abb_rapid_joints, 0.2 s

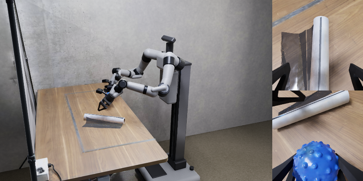R joints -12 36 -15 -125 52 62 -8, 533 -52 122, 44 65 -62, 65 -71 -29, 55. L joints -29 28 -21 -100 29 63 -16, 641 120 114, 54 -37 -76, -56 -83 0, 89. Torso joints 680. Base. Camera 1031 1794 865, -35 -87 -34, -93 37 0
T_ROB_R: MoveAbsJ [-11.7,36.1,-14.6,-125.0,51.7,62.2,-8.5], vmax, fine, tool0;
T_ROB_R: g_MoveTo 54.6;
T_ROB_L: MoveAbsJ [-29.4,27.9,-21.2,-100.1,28.9,62.9,-15.5], vmax, fine, tool0;
T_ROB_L: g_MoveTo 88.5;
Set_torso [680.5];
Set_base [0.0,0.0,0.0];

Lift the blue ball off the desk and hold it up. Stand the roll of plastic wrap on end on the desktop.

T_ROB_R: g_MoveTo 47.2;
T_ROB_L: MoveAbsJ [-30.6,27.3,-22.0,-98.4,28.3,63.8,-16.0], vmax, fine, tool0;
T_ROB_L: g_MoveTo 89.9;
